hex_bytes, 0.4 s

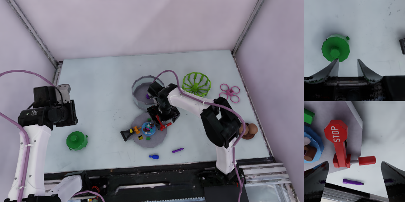R 56 877 365, -9 100 1, 87 7 48, 81. L -347 719 317, -4 86 50, 100 -1 8, 27. Camera 923, -1 87 49, 100 1 0

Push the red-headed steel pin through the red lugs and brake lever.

8077EC7E780F7E47E577C800800800800800800AB4
